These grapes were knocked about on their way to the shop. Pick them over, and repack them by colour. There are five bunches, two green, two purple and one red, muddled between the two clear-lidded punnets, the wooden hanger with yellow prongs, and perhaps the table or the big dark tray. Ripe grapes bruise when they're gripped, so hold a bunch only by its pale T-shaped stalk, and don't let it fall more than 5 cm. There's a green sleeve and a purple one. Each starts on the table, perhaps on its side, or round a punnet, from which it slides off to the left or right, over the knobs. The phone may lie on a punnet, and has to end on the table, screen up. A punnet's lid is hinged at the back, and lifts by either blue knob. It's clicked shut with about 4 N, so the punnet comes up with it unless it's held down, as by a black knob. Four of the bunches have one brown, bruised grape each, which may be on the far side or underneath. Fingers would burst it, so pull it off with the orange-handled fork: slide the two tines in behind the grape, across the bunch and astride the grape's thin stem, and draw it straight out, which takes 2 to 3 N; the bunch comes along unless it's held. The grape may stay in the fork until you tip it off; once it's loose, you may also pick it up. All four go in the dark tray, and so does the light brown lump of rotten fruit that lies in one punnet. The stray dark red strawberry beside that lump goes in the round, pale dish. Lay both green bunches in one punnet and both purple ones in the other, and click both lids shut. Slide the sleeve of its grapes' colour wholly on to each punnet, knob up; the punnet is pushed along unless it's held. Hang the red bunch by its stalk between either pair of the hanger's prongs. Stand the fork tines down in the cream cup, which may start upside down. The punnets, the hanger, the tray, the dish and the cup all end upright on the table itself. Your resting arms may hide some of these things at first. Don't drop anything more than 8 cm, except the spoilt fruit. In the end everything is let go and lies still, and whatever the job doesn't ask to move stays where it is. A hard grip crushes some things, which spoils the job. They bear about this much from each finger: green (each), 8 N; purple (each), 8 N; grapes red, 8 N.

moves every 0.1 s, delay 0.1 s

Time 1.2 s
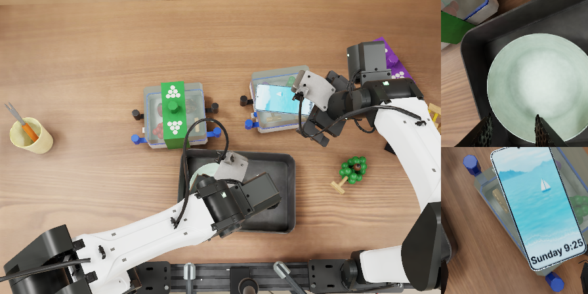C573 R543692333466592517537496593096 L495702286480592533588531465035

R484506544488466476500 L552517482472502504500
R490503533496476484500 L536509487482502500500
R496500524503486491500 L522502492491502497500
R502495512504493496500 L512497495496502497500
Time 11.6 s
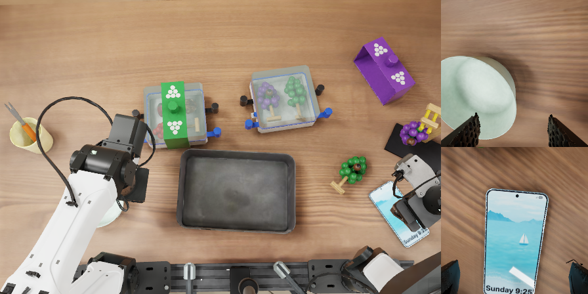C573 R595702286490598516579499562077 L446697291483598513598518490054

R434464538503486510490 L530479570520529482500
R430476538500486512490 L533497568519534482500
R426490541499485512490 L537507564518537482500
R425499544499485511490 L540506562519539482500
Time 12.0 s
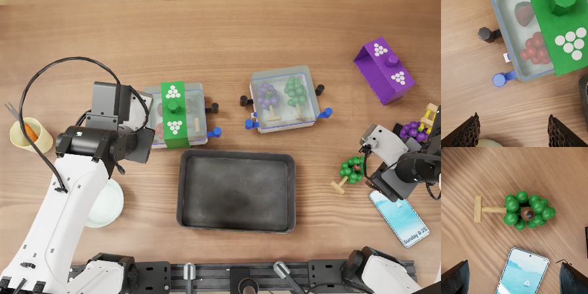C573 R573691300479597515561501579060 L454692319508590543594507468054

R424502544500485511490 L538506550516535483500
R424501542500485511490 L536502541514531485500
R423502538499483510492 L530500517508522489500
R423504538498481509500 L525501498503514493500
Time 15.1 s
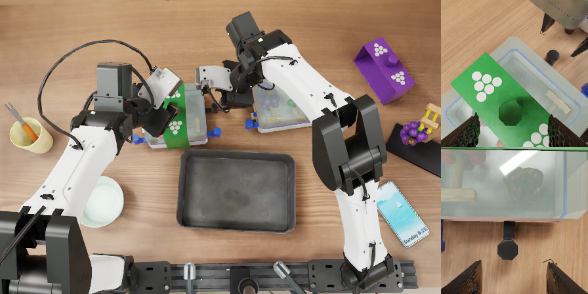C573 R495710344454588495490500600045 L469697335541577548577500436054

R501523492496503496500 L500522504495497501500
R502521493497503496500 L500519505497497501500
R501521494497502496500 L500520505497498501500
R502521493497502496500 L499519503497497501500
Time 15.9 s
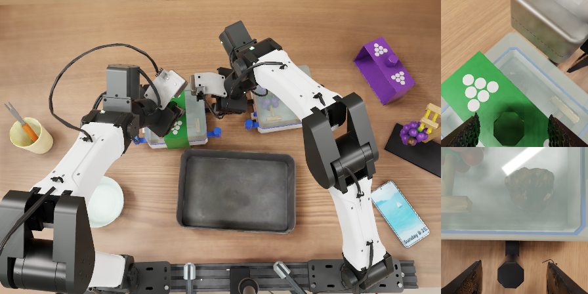C573 R492715343453588495491501600045 L471702337541577549577500436054

R499510497 L499512503498498500500
R500507497 L499510504
R500505498 L499510502498498500500
R500505498 L499511501497498500500
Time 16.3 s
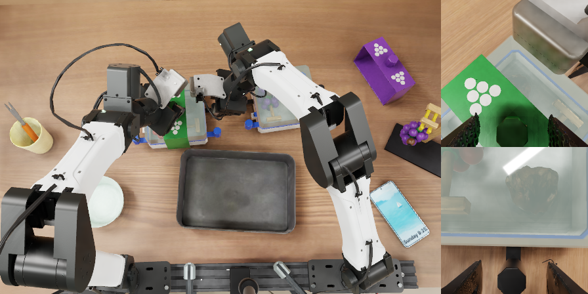C573 R492716343454588494491502600045 L471702338541577549577500436054

R500505498 L499511501497498500500
R501505498 L499509500497498500500
R502505497499501499491 L499506500498498501491
R502505497499501499491 L499503500499499501491
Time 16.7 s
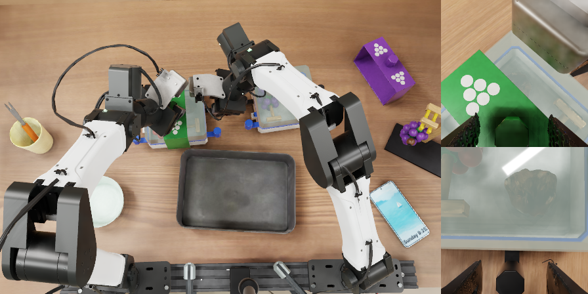C573 R491716343453588495491501600040 L471704337540578548578499437050

R503505497499501498482 L499502500500499501482
R502503498499500499482 L499501501500500500482
R502502499500500499482 L499500500500500500482
R502501500500500499486 L500500500500500500482
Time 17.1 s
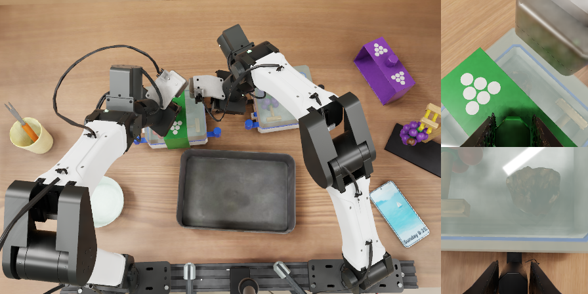C573 R491717343454588494491502600018 L470705337540578548578499437024

R502501499500500499487 L500499500500500500484
R502501500500500499492 L500499500500500500486
R502501500500500499492 L500499500500500500491
R502501500500500499492 L500499500500500500491
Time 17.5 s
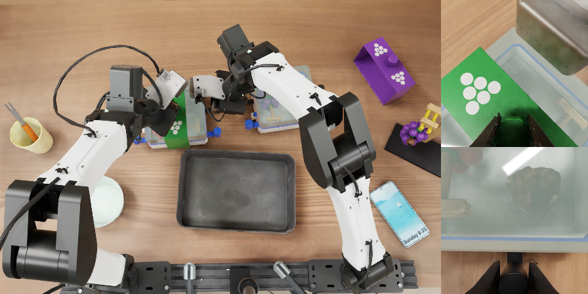C573 R491717343454588494491502600018 L470705338539578548578499437022

L500499500500500500491
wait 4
R502488503502500501490 L500487504502499502490
R503475506503501503490 L500475508504497505490
R503469509504501504490 L500473508505496507490
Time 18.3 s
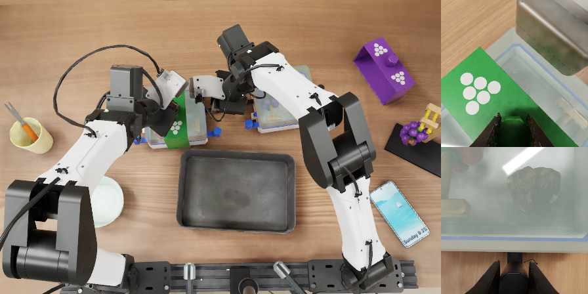C573 R492717342454588494490502599018 L471705337538580547578499438022

R503465513505501505490 L499473509506495508490
R502466515506502505490 L484479505506496506490
R501468516507502505490 L470485502505498503490
R501469517507503505490 L468487501505499502490
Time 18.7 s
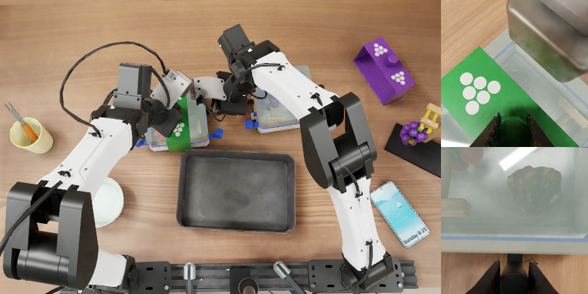C573 R492716341454588492489504599018 L470704336535583545579500439022

R501469517507503505490 L465487501506500502490
R500469516507503505490 L467487500507501503490
R500469515506503505490 L464485502507501502490
R499469514506503505490 L463483503507501502490
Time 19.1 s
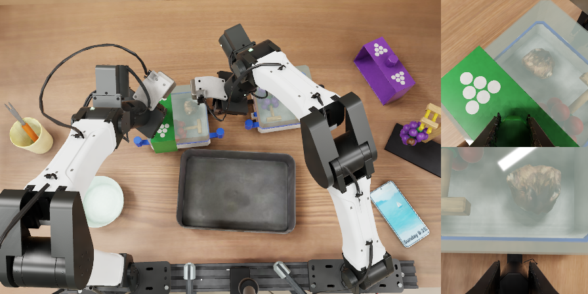C573 R494716342455589493489502599018 L459704335532583546581501441022

R496470512505502506490 L463484505507503501490
R492472510505501507490 L464485507507504499490
R487487501501500506490 L464485506506506498490
R484505491497498504490 L465486506507507497490
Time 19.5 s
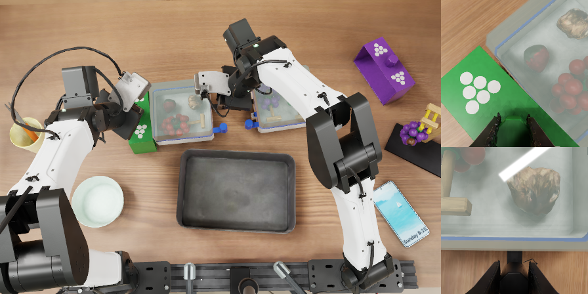C573 R496712346455589499494498600018 L446703334531583546582501443022

R483512485495496503490 L467487507507507496490
R486514484495495502490 L468489505507507496490
R488519485496495500490 L467490505508506497490
R489524485496495499490 L467490506508506497490
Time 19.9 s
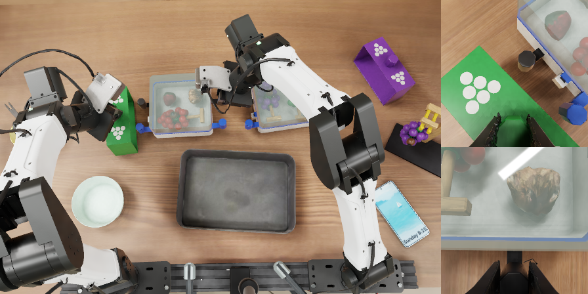C573 R495712347455589500496498600018 L434703333535581546581498442022

R489524484496495499490 L477490507507506498490
R490527483494495499490 L479489507507506498490
R491529481494495499490 L481489506507505498490
R491531481493495499490 L478490506507504498490
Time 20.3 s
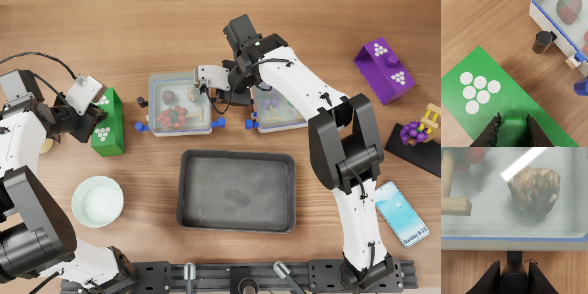C573 R495712348455589502496496600018 L426703333538580546580497440022

R491531480493495498490 L484491507507504499490
R491529478492494499490 L489494509508504500490
R489527478492494501490 L492497510508504501490
R489527478492494501490 L493496509507503500490
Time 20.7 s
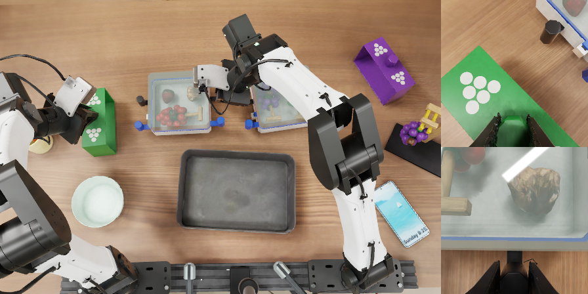C573 R495712348456590503496495600018 L423704333539579548579498439022

R490527478491494501490 L497497506505502500490
R490527478491494501490 L500498504503502499490
R490527478491494501490 L503499502
R490527478491494501490 L505501500501502499490
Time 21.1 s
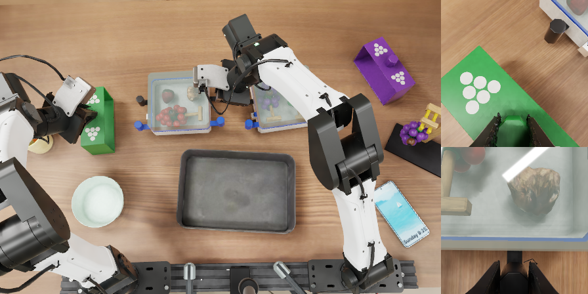C573 R494712348456590503496494600018 L422704334539579548579499438022

R490527478491494501490 L506503499500501499490
R491526479492494500490 L505502499
R495523483493495500490 L505501499
R499514490496497500490 L504501499
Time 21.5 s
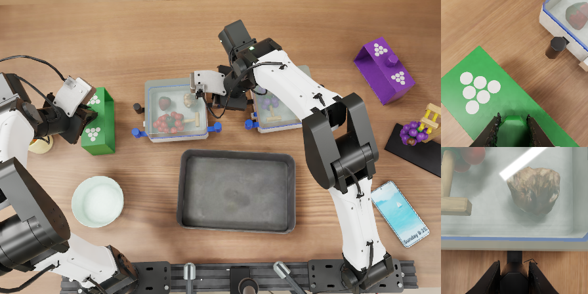C573 R492717344454589496492501600018 L422705333539579548579499438022

R501506496 L504501500
R503505498 L505501499
R503504499 L505501499
R503504500 L504501499
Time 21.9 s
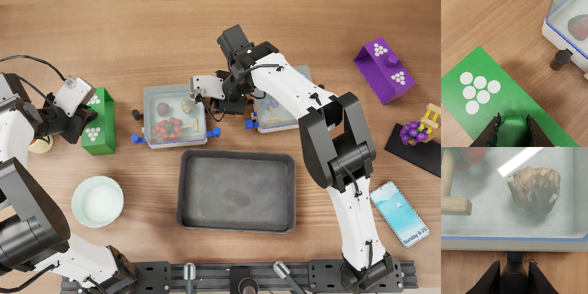C573 R491717343453588494491502600018 L422705333539579548579499438022

R503504500 L504501499
R503504500 L504501499
R503503500 L504501499
R503503500 L503501499
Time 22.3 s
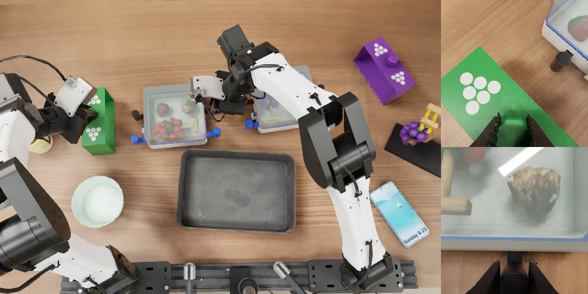C573 R491717343453588494491502600018 L423705334539579548578499438022

R503503500 L503501499
R503503500 L503501499
R503503500 L503501499
R503503500 L503500498
R503503500 L503500499
R503503500 L503501499
R503503500 L503500499
R503503500 L502501499
R502503500 L502500499
R502503500 L502500499
R502503500 L502500499
R502503500 L502500499
R502503500 L502500499
R502502500 L502500499
R502502500 L502501499500501499525
R502502501 L501501499500500499525
R502502501 L499498501500500500516
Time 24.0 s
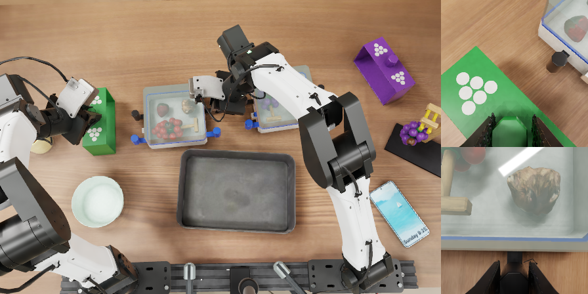C573 R491717343453588494491502600018 L424706333540578547578497437045

R502502501 L497497503
R501502500 L496497503
R501502500 L496496503
L495487506503500502500
R501502500 L494478508504500503500
L494469508504500503500
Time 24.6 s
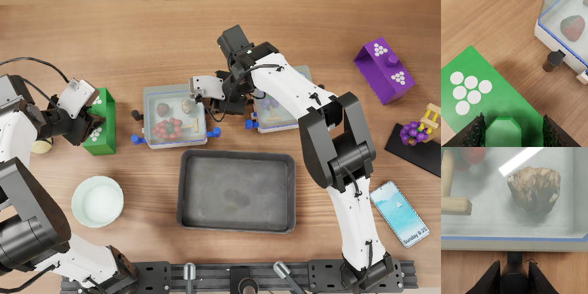C573 R491717343453588494491502600018 L424704333541579547578497437046

L496464506504500502500
L506473495506492502491
L516485485508484502491
L531505469507471498486
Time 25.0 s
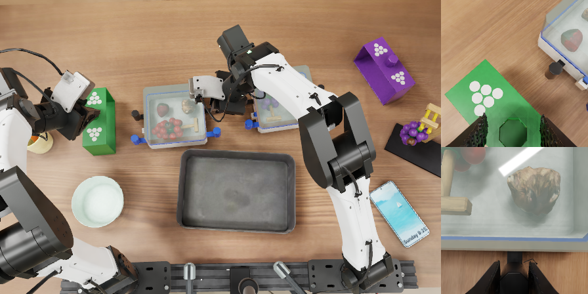C573 R491717343453588494491502600018 L426697333536575554580504441038

L537522461505461493491
L536532457503453489500
L530534457502448487500
L519531462501449488500
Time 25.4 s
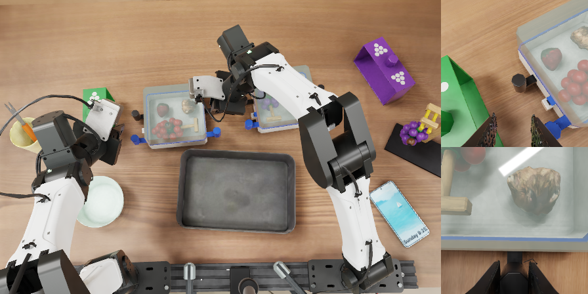C573 R491717343453588494491502600018 L444703322520565573595506468029

L507527468502451490500
L490516481501461494500
L479507490501470498500
L478499498502480500500
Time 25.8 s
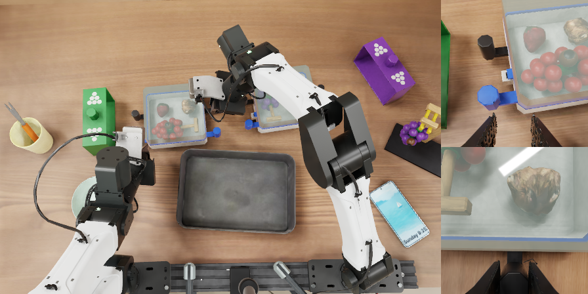C573 R491717343453588494491501600018 L450710314502565576600498500029

L484499498502488501500
L488500498502492502500
L490500498501494502500
L493500498501496502500
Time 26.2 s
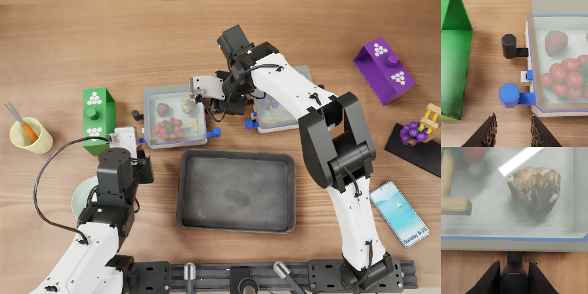C573 R491717343453588494491501600018 L447710314495564576600498508029

L496499499
L498501499
hold
hold
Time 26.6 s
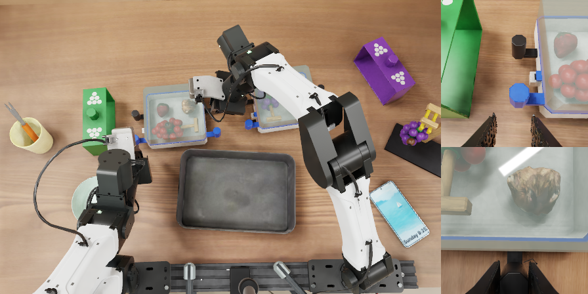C573 R491717343453588494491501600018 L446710314492563577599499511029

hold
R501501500500500499506 L500507510
L499513520499501500500
L498519520496501500500
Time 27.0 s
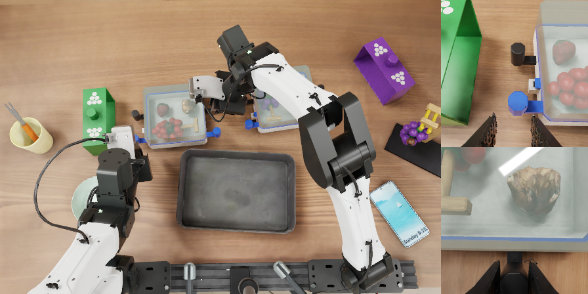C573 R491717343453588494490501600018 L446712316492562578599499511029

L499514518497501500500
L501504519
L503502516
L503500512
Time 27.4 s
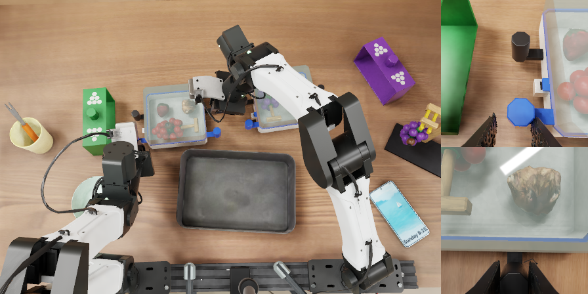C573 R491717343453588494490501600018 L446717319491565576599499512029

L503497510
L502496509
L502496509
L502496509
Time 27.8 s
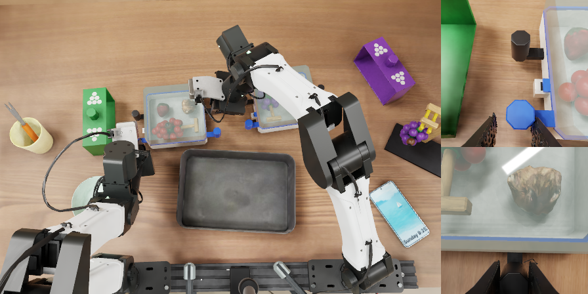C573 R491717343454589495490501600018 L446717320491565575599500512029

L502496508
L503496508502502500495
L503496508502502500495
L502496507502501500492
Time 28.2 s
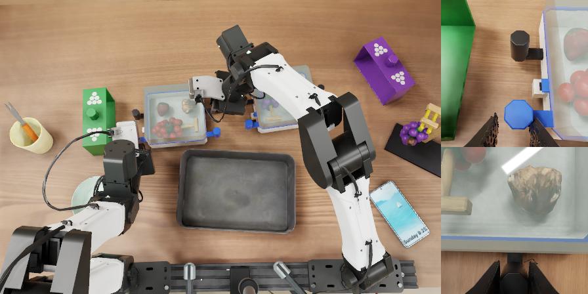C573 R491717343454589495491501600018 L446717320492565576599499511024

L501496506501501500492
L500496505501501500492
R499500498 L500496504501500501492
R499500498 L501497504501500500495
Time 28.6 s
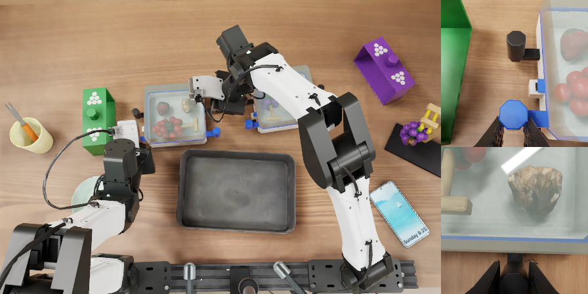C573 R491718343454589495492501600018 L447717321493565576599499510018

R499500498 L500497504501500500495
R499503498 L499491505500500499506
R499506497 L499485505498500497500
R499506496 L500485505
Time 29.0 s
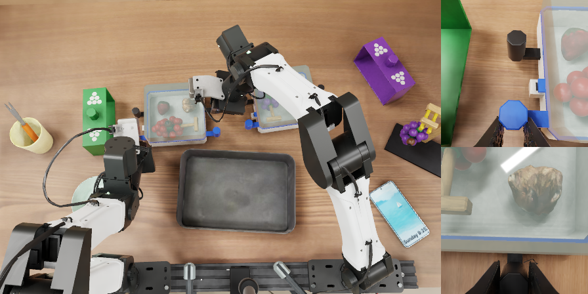C573 R491718343454589496492501600018 L446717321493568573599500510018

R500505496 L500482506500499497500
R500503497 L499481506500498497500
R499501497 L499478507500498496500
R499501497 L499479507502498496500
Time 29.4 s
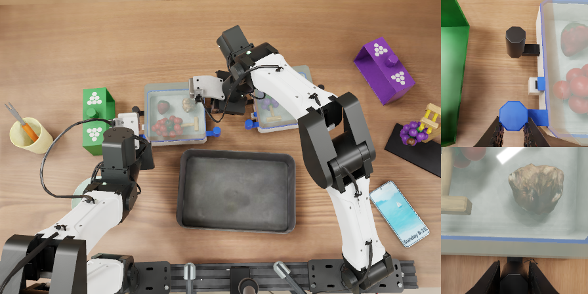C573 R492718343454589496492501600018 L447715321493573568600501508018

R498500498 L499479508501498495500
R498500498 L499478508499497495500
R498500498 L499477508498497495500
R499500498 L499480508500497496500
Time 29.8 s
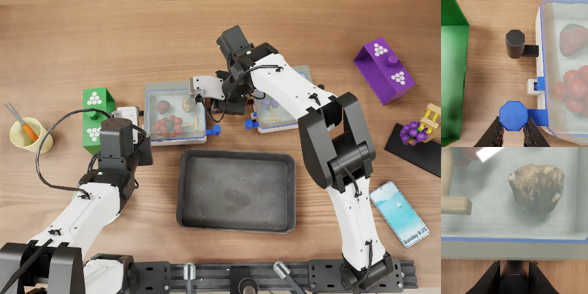C573 R491718343454589496492501600018 L447712321494578562600501508018

R499500498 L499483507497497497500
R499501498 L499486506493497498500
R498500498 L498489506496497498500
R498500498 L498493505500498498500
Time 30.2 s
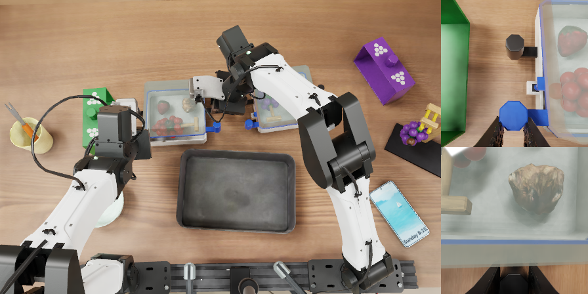C573 R491718343454589496492501600018 L447709322494583555600502508018

R498500498 L498496504501498498500
R499500498 L498496504501498498500
R499500498 L498496504502497498500
R498500498 L499496504502497498500
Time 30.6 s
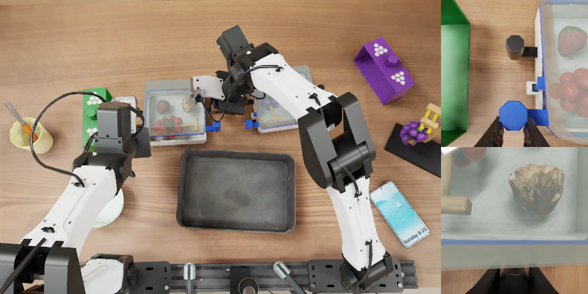C573 R491718343454589496492501600018 L447709322494583555600502508018

R498500498 L499496503502497498500
R499500498 L499496503502497498500
R499500498 L499496503502497498500
R498500498 L499497503502497498500
R498501498 L499497503502498499500
R499500498 L499497503
R499500498 L499497502
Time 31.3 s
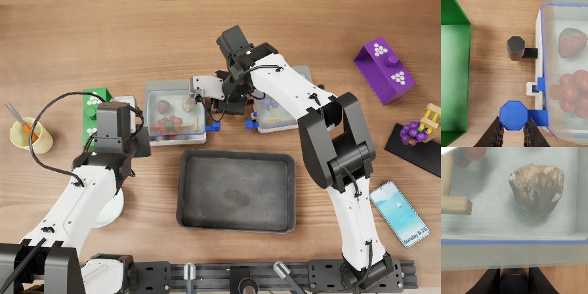C573 R491718343454589496493501600018 L446709322494583555600501510018

R499500498 L499498502
R498501498 L500498501
R498501498 L500498501
R499501498
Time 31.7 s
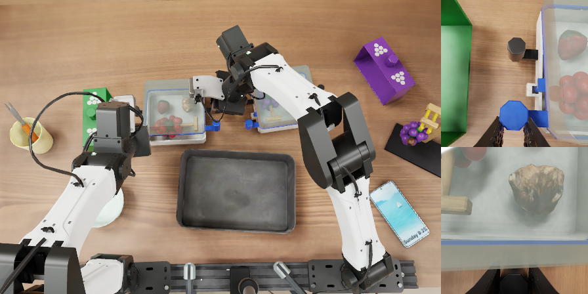C573 R491718343454589496493501600018 L446709323494583556599500510018

R499500498
R498500498
R498500498
R498501498500498501520
R499500498500498501520
R496496499500497503511
R491483504503497506500 L501501498
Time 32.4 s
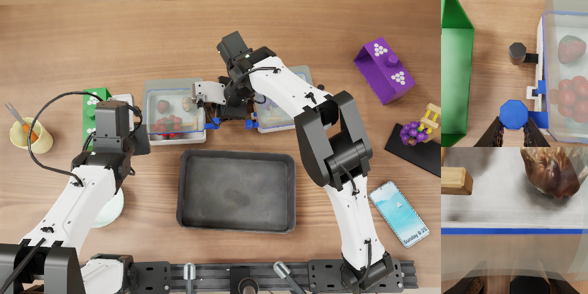C573 R494723341460591493493505600037 L446708324494582557599499512018

R490480505503498507500 L501501498
R490480505503499507500 L501501498
R494468509505499507500 L501501498
R498457514507499508500 L501501498
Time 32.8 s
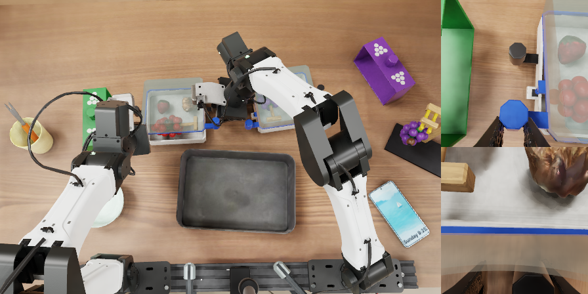C573 R494723341459591492492505600038 L446708324494582557599499512018

R504446516508500507500 L501491506491502499500
R510440518508500506500 L500481514484502497500
R529446513506501504500 L499480519480502496500
R544456507504501502500 L500483520480502495500
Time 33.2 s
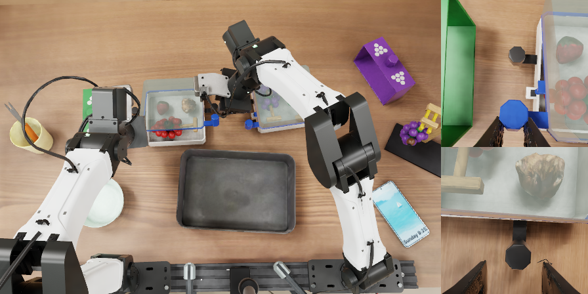C573 R497711343454589494491502600038 L446702325495590542599500511018

R552452510505501502500 L500486519480501496500
R553446513507501502500 L500488519480501496500
R538460506504499501500 L500490519480501496500
R522472501502497500500 L500492520479501495500
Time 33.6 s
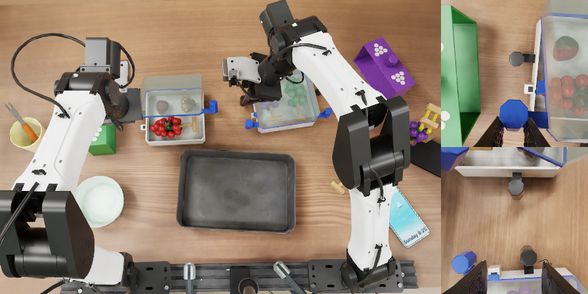C573 R514699345454589494494503600038 L445695330497598518599501511018

R509483499502497500500 L501495517479500496500
R502489502503498500500 L502497515479500497500
R500490503503499500500 L503502509486501498500
R500490503503499500500 L503506504493501498500
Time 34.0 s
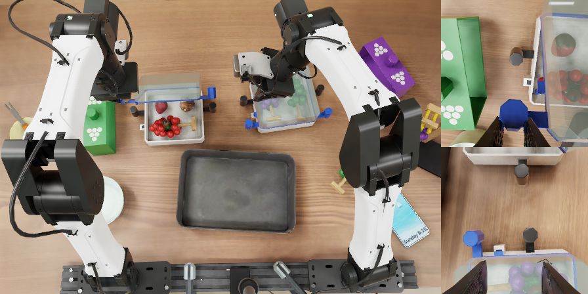C573 R516696344454589492491504600038 L444690336498600497599502511018

R500492504 L503508498496500498514
R500492504 L503508496496500498511
R501494503 L503510494495500498505
R501496501 L502512493494500499500
